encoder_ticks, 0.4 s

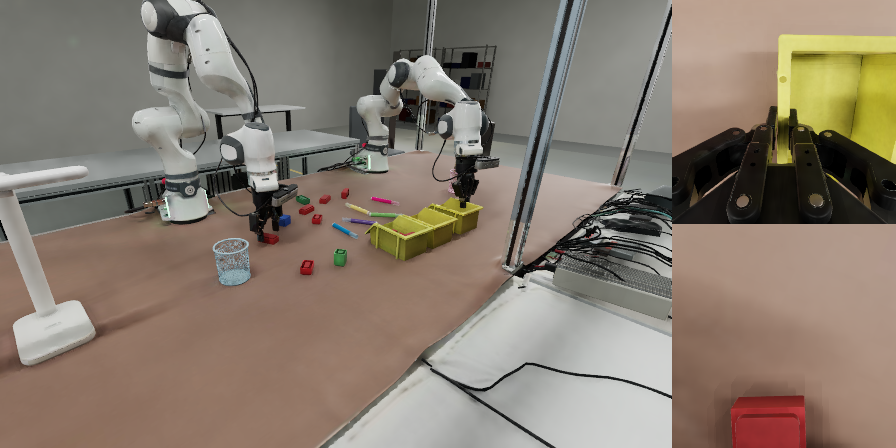R joints 10 8 6 -157 1 166 -8, 376 -409 20, -1 2 -100, 42 -91 -2, 78. L joints -20 48 -7 -78 9 138 -25, 713 208 72, 14 -8 -99, -6 -100 7, 10. Camera 1295 -925 505, -69 61 -40, 66 75 0
2157,2142,2121,263,2054,3934,1961,78,1824,2597,1966,1159,2147,3617,1763,10

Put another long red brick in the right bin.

2163,2141,2109,263,2015,3936,1987,38,1824,2597,1966,1159,2147,3617,1763,0
